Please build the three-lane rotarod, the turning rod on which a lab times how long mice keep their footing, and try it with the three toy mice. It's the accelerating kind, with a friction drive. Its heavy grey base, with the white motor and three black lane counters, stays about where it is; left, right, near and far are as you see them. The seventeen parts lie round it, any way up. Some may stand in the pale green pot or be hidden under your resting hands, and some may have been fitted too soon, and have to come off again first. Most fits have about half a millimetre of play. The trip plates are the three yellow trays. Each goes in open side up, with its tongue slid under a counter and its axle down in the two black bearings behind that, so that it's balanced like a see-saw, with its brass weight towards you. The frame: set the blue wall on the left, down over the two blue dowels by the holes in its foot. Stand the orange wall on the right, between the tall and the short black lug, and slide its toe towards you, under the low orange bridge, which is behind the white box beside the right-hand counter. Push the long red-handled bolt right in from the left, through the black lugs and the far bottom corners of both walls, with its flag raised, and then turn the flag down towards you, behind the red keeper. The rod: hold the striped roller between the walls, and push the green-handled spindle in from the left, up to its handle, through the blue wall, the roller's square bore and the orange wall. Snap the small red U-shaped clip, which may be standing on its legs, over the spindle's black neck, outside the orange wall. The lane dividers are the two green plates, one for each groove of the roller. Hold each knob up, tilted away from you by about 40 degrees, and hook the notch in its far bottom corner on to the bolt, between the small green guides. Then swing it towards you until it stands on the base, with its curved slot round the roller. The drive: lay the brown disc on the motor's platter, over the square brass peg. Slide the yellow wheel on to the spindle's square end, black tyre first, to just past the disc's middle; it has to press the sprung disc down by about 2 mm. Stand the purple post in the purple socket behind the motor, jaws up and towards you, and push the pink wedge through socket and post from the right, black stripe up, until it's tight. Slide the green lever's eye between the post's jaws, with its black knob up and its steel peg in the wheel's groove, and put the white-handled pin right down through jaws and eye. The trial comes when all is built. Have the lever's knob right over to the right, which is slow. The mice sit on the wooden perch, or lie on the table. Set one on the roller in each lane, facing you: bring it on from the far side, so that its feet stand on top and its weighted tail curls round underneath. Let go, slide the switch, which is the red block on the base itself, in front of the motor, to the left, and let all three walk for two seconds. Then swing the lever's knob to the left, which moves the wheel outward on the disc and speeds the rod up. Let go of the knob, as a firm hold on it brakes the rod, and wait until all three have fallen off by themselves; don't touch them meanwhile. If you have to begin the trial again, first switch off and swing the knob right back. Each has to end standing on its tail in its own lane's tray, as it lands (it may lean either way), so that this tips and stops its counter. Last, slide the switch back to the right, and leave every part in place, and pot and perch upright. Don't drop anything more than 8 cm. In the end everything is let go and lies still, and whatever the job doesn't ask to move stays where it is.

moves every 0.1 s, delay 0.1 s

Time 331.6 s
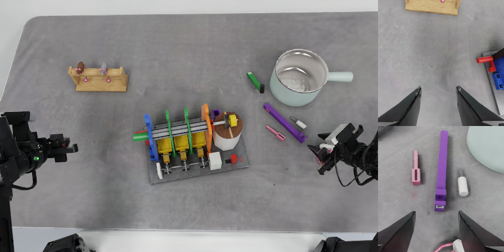C565 R583703331451567556573497568043 L418665316510581558599488501033

R501508500500503504500
R502508500500503503500
R501506500500503503500
R501503501
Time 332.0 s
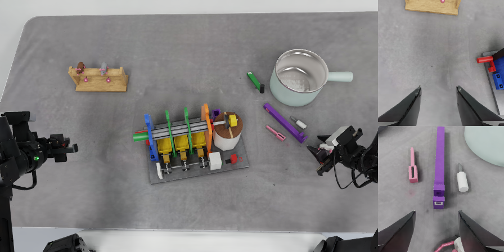C565 R584706331451565557576500565043 L418665316510581558599488501033

hold
hold
hold
hold
